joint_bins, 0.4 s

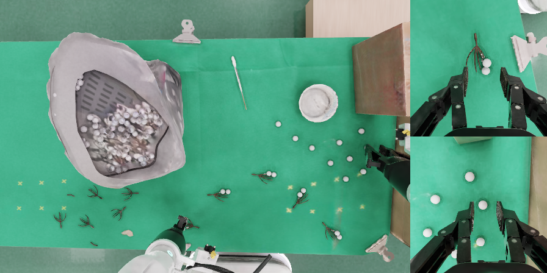R joints -86 65 91 47 -108 -61 119, 518 -262 48, 21 -2 -98, -3 -100 2, 30. L joints 79 -57 -69 -81 90 63 -27, 285 239 46, -15 -1 -99, -93 35 13, 43. Camera 625 126 889, -10 6 -99, 2 -100 -6

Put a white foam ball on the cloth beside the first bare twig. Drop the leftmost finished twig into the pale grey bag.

117 135 128 112 126 142 122 70 139 126 130 133 137 116 128 97
